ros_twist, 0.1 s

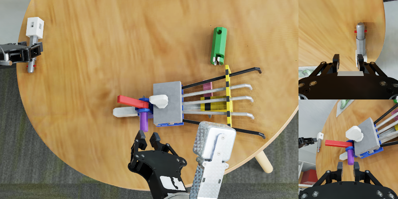R 437 6 64, 74 49 -45, 4 -71 -70, 18. L 611 268 54, 56 -9 -82, 11 99 -4, 29. Camera 309 -208 715, 28 31 -91, 10 -95 -29

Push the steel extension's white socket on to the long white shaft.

right_twist: {linear: {x: 0.000, y: 0.000, z: 0.000}, angular: {x: 0.00, y: 0.00, z: 0.00}}
right_gripper: {position: 0.017}
left_twist: {linear: {x: 0.018, y: 0.038, z: -0.020}, angular: {x: 0.06, y: -0.01, z: 0.25}}
left_gripper: {position: 0.030}
